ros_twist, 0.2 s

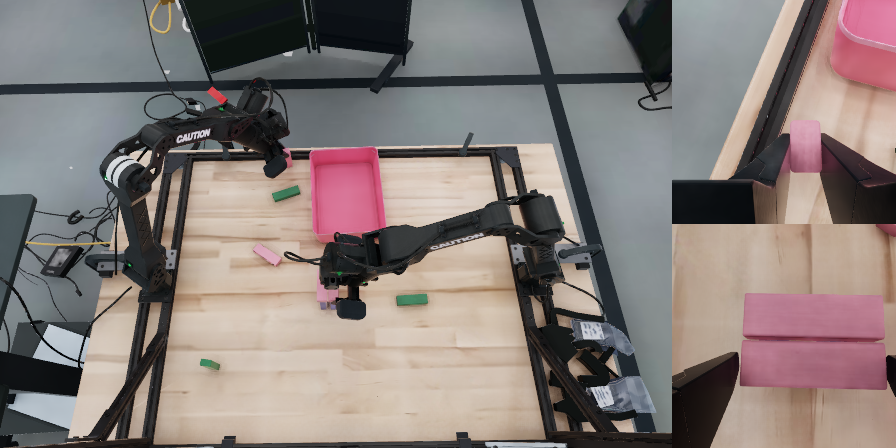R -34 22 89, 0 47 -88, 100 -1 0, 79. L 342 156 66, 19 -52 -83, -94 -34 0, 14. Camera -321 16 1036, 42 0 -91, -2 -100 -1

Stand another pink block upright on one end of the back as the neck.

right_twist: {linear: {x: 0.000, y: -0.013, z: 0.020}, angular: {x: 0.00, y: 0.00, z: 0.00}}
right_gripper: {position: 0.080}
left_twist: {linear: {x: -0.001, y: 0.001, z: 0.078}, angular: {x: 0.00, y: 0.00, z: 0.00}}
left_gripper: {position: 0.005}
